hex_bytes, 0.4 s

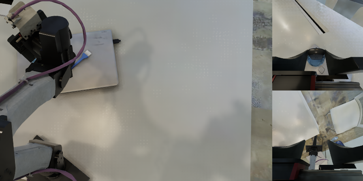R 328 493 -2, 29 87 39, 79 0 -61, 87. L -305 639 428, -74 18 64, 64 -7 76, 63. Camera 811, 0 93 37, 100 0 0

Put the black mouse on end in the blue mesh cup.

8008008008008008000007787FB81E7FF7FE80ABD6
